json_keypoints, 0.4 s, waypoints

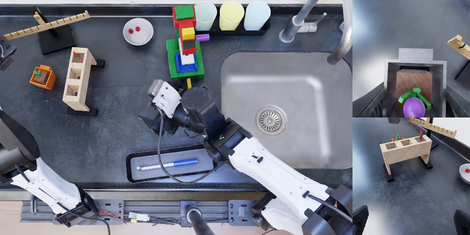R 279 66 171, 43 77 -47, 87 -49 0, 94. L 419 505 135, 26 39 -88, 80 -59 -3, 54. Camera 60 0 885, 24 0 -97, 1 -100 0
{"right": {"points": [227.7, -26.4, 227.6, 229.6, 93.8, 171.1, 328.7, 38.2, 170.6]}, "left": {"points": [387.5, 457.6, 240.7, 448.9, 482.9, 134.1, 389.4, 526.9, 136.0]}}

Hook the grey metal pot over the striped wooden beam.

{"right": {"points": [228.5, -26.1, 228.8, 229.7, 94.0, 172.0, 329.3, 38.6, 171.4]}, "left": {"points": [399.5, 415.1, 268.1, 458.1, 428.5, 163.0, 442.2, 457.5, 163.0]}}
